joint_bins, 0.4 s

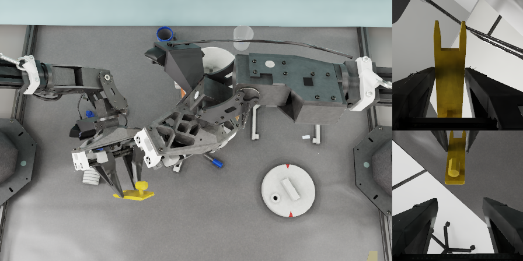R joints 1 10 -9 17 63 55, -36 36 279, -26 48 -84, 40 -73 -55, 40. L joints 22 7 37 -72 80 -78, -71 119 152, -90 -27 -34, 41 -76 -50, 27. Camera -145 -12 810, 28 1 -96, 2 -100 0

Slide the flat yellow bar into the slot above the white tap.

128 127 129 128 128 128 155 129 134 125 117 134 128 0
